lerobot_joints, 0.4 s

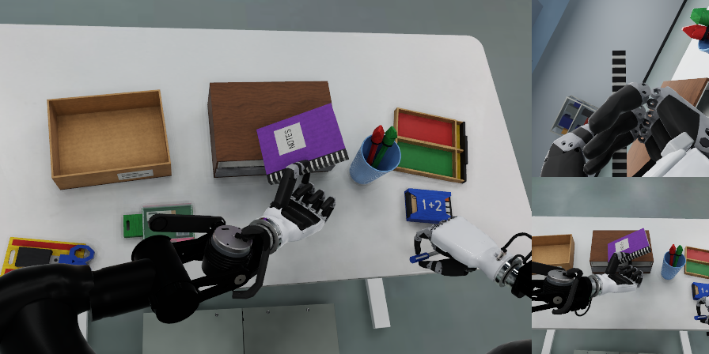R joints 14 -69 33 110 -104 -5 -3, 292 -242 62, -14 62 -77, 97 25 2, 12, tips -44 126 182, -48 162 201, -49 123 148, -68 130 138, -87 137 128. L joints -58 25 -10 -104 -99 11 -28, 428 -1 186, 97 -23 6, -5 -46 -89, 12, tips 36 116 189, 39 167 199, 43 125 148, 65 130 140, 85 134 133. Camera 136 203 911, 34 -17 -92, -4 -99 17
{"right_j1.pos": 14.0, "right_j2.pos": -69.5, "right_j3.pos": 32.8, "right_j4.pos": 110.0, "right_j5.pos": -103.8, "right_j6.pos": -4.6, "right_j7.pos": -3.3, "right_grip.pos": 12, "right_thumb_x.pos": -44.4, "right_thumb_y.pos": 126.1, "right_thumb_z.pos": 181.8, "right_index_x.pos": -48.3, "right_index_y.pos": 162.1, "right_index_z.pos": 201.4, "right_middle_x.pos": -49.2, "right_middle_y.pos": 123.3, "right_middle_z.pos": 148.4, "right_ring_x.pos": -68.2, "right_ring_y.pos": 129.9, "right_ring_z.pos": 137.6, "right_little_x.pos": -87.4, "right_little_y.pos": 136.5, "right_little_z.pos": 127.8, "left_j1.pos": -57.7, "left_j2.pos": 24.7, "left_j3.pos": -9.8, "left_j4.pos": -103.9, "left_j5.pos": -99.5, "left_j6.pos": 11.5, "left_j7.pos": -28.0, "left_grip.pos": 13, "left_thumb_x.pos": 36.4, "left_thumb_y.pos": 116.5, "left_thumb_z.pos": 188.6, "left_index_x.pos": 39.1, "left_index_y.pos": 166.8, "left_index_z.pos": 199.1, "left_middle_x.pos": 43.3, "left_middle_y.pos": 125.0, "left_middle_z.pos": 147.7, "left_ring_x.pos": 64.5, "left_ring_y.pos": 130.0, "left_ring_z.pos": 140.3, "left_little_x.pos": 85.4, "left_little_y.pos": 134.0, "left_little_z.pos": 132.8}

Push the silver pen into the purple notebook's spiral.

{"right_j1.pos": 12.9, "right_j2.pos": -67.5, "right_j3.pos": 39.7, "right_j4.pos": 92.0, "right_j5.pos": -65.1, "right_j6.pos": -0.2, "right_j7.pos": 26.0, "right_grip.pos": 0, "right_thumb_x.pos": -44.4, "right_thumb_y.pos": 126.0, "right_thumb_z.pos": 181.9, "right_index_x.pos": -48.3, "right_index_y.pos": 162.2, "right_index_z.pos": 201.4, "right_middle_x.pos": -49.2, "right_middle_y.pos": 123.3, "right_middle_z.pos": 148.4, "right_ring_x.pos": -68.2, "right_ring_y.pos": 129.9, "right_ring_z.pos": 137.6, "right_little_x.pos": -87.4, "right_little_y.pos": 136.5, "right_little_z.pos": 127.8, "left_j1.pos": -57.7, "left_j2.pos": 24.7, "left_j3.pos": -9.8, "left_j4.pos": -103.9, "left_j5.pos": -99.5, "left_j6.pos": 11.5, "left_j7.pos": -28.0, "left_grip.pos": 0, "left_thumb_x.pos": 36.4, "left_thumb_y.pos": 116.3, "left_thumb_z.pos": 188.6, "left_index_x.pos": 39.1, "left_index_y.pos": 166.8, "left_index_z.pos": 199.1, "left_middle_x.pos": 43.3, "left_middle_y.pos": 125.0, "left_middle_z.pos": 147.7, "left_ring_x.pos": 64.5, "left_ring_y.pos": 130.0, "left_ring_z.pos": 140.3, "left_little_x.pos": 85.4, "left_little_y.pos": 134.0, "left_little_z.pos": 132.8}
